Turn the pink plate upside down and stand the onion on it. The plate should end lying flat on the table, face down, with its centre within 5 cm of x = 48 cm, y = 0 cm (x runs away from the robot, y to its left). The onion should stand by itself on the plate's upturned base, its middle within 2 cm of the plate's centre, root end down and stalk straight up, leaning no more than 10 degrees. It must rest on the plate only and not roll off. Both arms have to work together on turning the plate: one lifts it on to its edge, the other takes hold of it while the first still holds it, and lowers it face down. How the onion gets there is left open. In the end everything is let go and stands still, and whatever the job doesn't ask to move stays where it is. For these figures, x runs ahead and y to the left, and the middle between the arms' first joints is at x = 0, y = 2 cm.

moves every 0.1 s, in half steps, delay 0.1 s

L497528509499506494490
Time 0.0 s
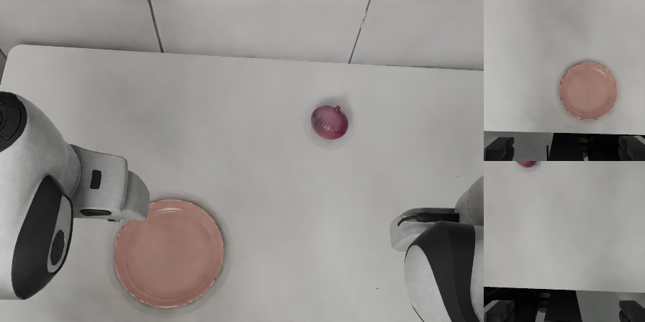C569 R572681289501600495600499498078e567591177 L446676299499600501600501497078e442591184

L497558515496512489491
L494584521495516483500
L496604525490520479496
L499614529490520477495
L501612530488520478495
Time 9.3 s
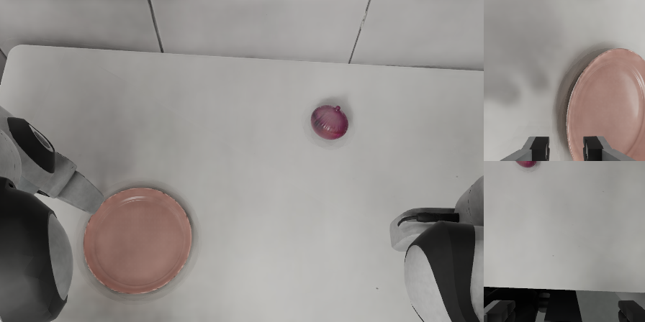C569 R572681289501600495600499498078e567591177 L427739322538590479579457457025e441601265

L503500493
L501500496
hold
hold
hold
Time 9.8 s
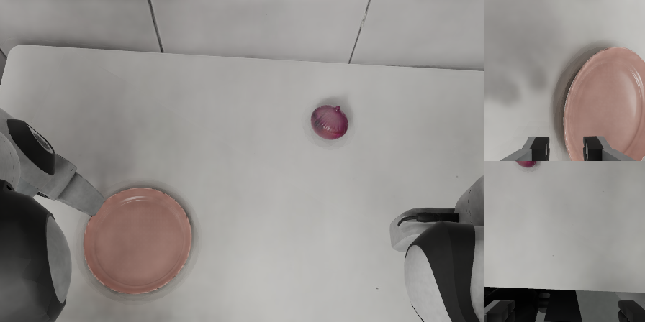C569 R572681289501600495600499498078e567591177 L427739321539590479579456457025e441601265

hold
L509524496
L519548493
L525564490
L527574491
L520568496500498500496
L513558502
L505544507502498498494
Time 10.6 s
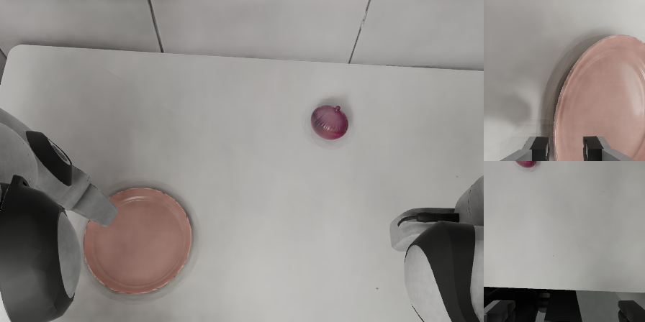C569 R572681289501600495600499498078e567591177 L432746317537590477579457457018e442603267

L502534510
L500530512
L500530512
L500530512
L500530512
L500530512
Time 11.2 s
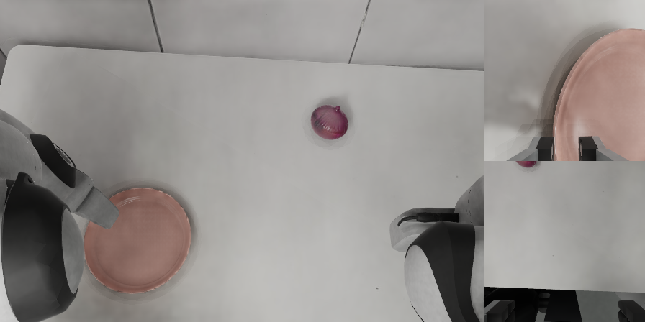C569 R572681289501600495600499498078e567591177 L432747318537590478579456457018e442604269

L500530510
L501524508
L501516506500500500494
L503508506500500500494
hold
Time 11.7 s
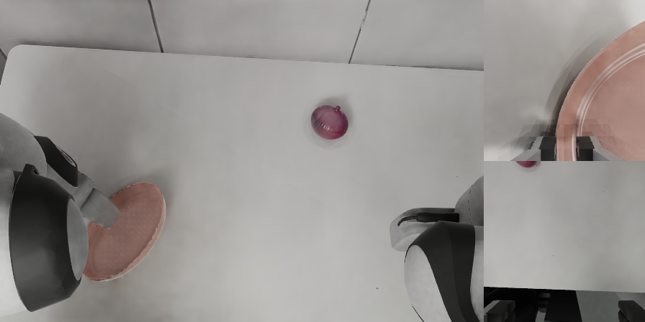C569 R572681289501600495600499498078e567591177 L432751319538590479579456457008e442606271

L502494500500500500505
L502494500
L500494500
L500494500
L502494500
L502494500
L502494500
L502494500
L502494500500500500491
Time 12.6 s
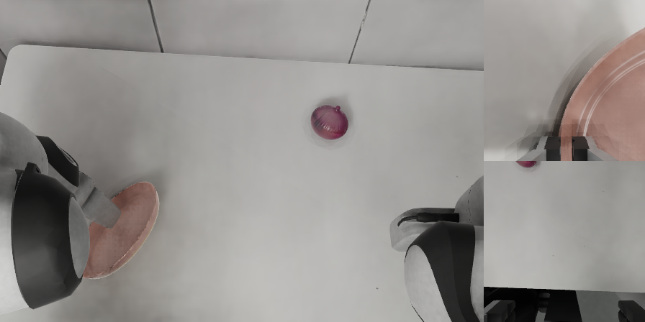C569 R572681289501600495600499498078e567591177 L432751319538590478579456457008e442607272

L500494500502500500491
L500494500
L500494500
L500494500
L500494500
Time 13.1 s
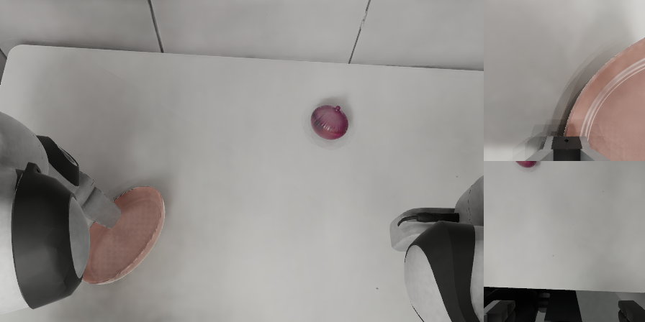C569 R572681289501600495600499498078e567591177 L432751319538590479579456457000e442607272

L500494500
L500494500
R478508504500488510495 L500476498
R459516507500474520495 L500458498
R439522513499464531493 L513440496485500507500
